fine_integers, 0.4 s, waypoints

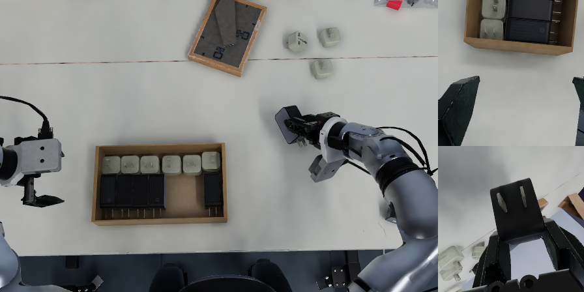R 377 -142 82, 52 56 -64, -33 83 46, 29. L 266 285 123, 2 -48 -88, -100 -8 2, 79. Camera 54 11 917, 31 -1 -95, -2 -100 0
37651,-14201,8230,-2160,23810,7462,2932,26612,28485,12330,20260,-18517,4995,7931

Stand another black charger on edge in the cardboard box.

33399,-4086,11552,1630,23036,13192,1852,26150,24370,13672,19192,-15612,7480,7936
